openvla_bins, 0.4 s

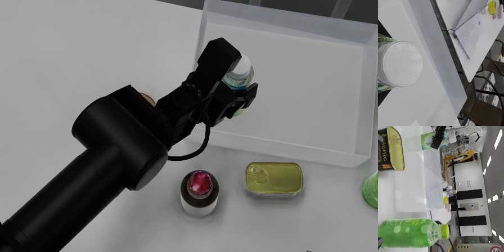R 246 197 939, 5 -90 44, 99 9 8, 107. L 86 -82 1015, 57 -36 74, 72 66 -23, 54. Camera 1045, 0 -33 -94

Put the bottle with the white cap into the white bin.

128 128 128 128 128 128 255 128 128 128 129 129 129 191
